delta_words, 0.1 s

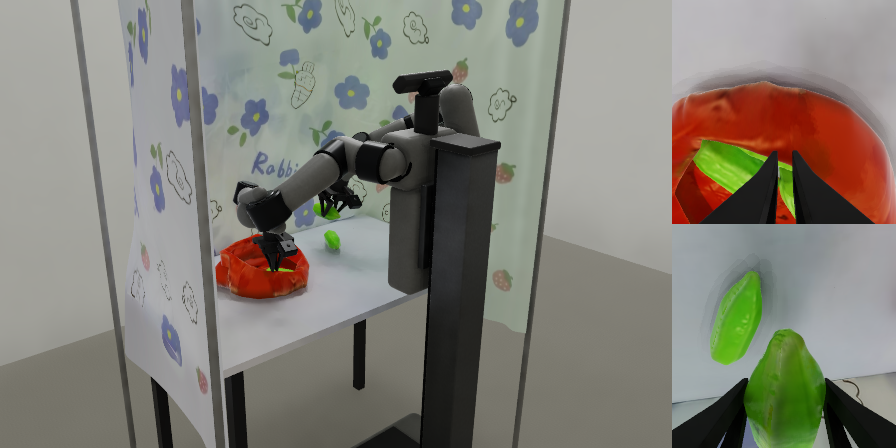R -21 679 1970, -28 95 12, -76 -15 -63, 46. L -175 733 1649, -1 100 1, -85 0 -52, 9. Camera 821, 0 34 94, 100 0 0

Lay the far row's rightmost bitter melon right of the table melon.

R right 45 down 7 away 48 cw 11 close 7 L open 1
